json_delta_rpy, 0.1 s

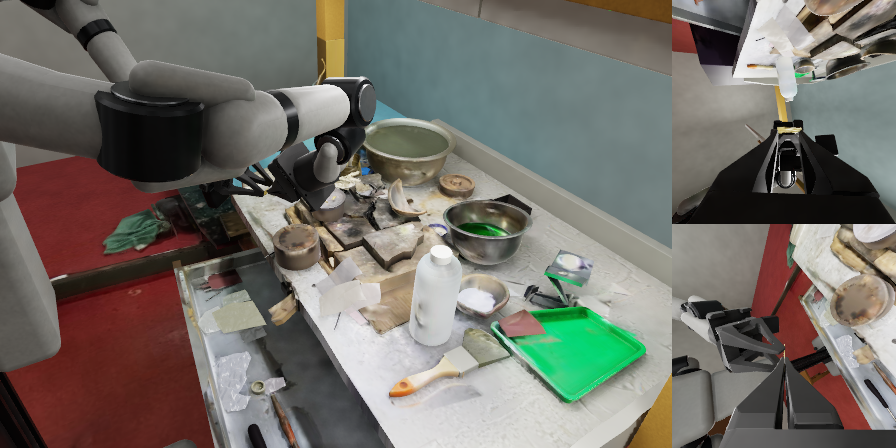R 402 -56 410, -37 73 -57, 43 -41 -81, 0. L 390 -37 409, 56 -75 -34, 82 55 15, 26. Camera 149 -741 839, 39 72 -57, 88 -48 0

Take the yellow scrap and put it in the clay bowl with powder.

{"left": {"grip": 0.54}}
